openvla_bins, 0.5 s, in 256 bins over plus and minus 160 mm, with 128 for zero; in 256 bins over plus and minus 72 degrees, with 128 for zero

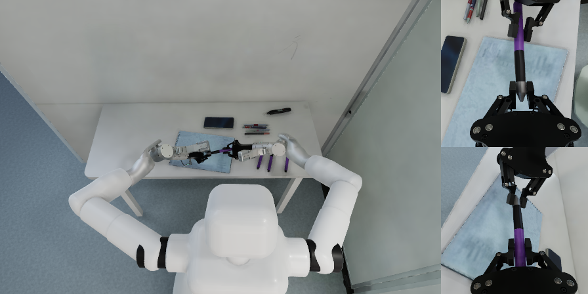R 26 16 1261, -91 5 40, -14 -96 -22, 14. L -60 31 1254, 70 3 71, 19 95 -22, 14. Camera 1179, 1 -54 -84

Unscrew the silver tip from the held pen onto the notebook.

128 130 129 181 119 134 0 128 126 128 78 136 123 0
